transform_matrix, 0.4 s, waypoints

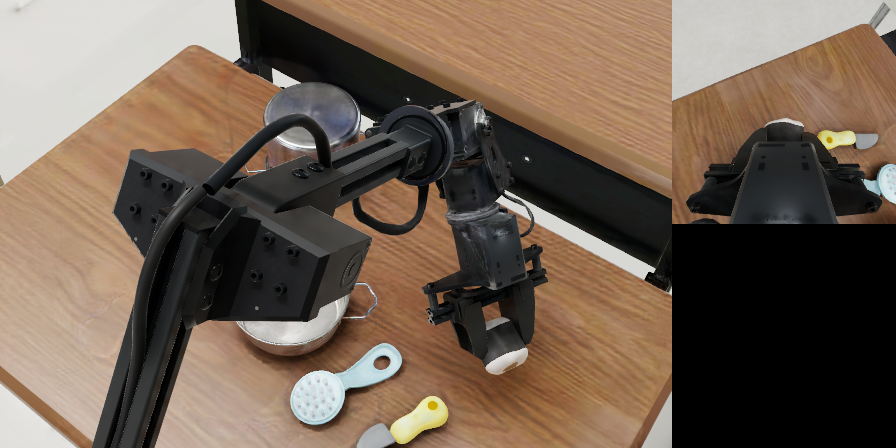R 358 -57 68, -34 -53 -78, -88 47 6, 28. Camera 24 -156 613, 50 37 -78, 60 -80 0
matrix: -0.332 -0.882 -0.336 0.358 -0.709 0.468 -0.528 -0.057 0.623 0.063 -0.780 0.068; gripper: 0.028

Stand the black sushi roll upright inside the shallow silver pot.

matrix: -0.307 -0.925 -0.224 0.349 -0.879 0.365 -0.305 -0.021 0.364 0.103 -0.926 0.077; gripper: 0.018
